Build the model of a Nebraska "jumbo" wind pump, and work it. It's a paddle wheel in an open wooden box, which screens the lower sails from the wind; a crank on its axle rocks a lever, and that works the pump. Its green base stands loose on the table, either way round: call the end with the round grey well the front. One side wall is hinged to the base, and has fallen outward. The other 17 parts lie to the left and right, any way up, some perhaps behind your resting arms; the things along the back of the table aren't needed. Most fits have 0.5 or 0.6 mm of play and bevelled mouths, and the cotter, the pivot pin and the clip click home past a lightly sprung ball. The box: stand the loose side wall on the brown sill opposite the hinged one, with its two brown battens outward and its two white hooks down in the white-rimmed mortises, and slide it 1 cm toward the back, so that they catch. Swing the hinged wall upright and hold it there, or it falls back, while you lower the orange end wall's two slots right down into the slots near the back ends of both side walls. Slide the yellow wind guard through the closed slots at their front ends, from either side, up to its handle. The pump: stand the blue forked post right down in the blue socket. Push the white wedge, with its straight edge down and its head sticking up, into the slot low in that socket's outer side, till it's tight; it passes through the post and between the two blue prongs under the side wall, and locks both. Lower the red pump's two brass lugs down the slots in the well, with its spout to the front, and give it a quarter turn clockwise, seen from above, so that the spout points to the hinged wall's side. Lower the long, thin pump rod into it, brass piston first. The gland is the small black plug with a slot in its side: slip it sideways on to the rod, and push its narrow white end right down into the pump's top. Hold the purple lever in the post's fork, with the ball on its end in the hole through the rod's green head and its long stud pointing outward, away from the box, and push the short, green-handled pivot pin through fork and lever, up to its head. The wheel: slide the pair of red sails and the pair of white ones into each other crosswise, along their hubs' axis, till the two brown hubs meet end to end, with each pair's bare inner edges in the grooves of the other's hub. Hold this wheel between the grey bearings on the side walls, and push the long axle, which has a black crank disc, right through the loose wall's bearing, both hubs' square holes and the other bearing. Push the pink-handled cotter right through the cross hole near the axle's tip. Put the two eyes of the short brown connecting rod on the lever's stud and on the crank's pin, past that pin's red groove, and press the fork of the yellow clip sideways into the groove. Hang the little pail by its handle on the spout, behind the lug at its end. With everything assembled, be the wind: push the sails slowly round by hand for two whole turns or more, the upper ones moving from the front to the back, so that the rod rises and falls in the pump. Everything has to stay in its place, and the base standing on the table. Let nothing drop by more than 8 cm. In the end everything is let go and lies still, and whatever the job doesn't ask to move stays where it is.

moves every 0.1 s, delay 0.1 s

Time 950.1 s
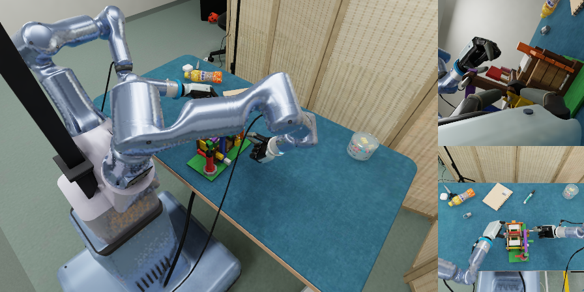C548 R523665415427497568525592531024e525575341 L489651437555564447565506576016e409578459

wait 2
Re502506488
Re504515476
Re502521471
R502498501e500526472
R504498500e497532472
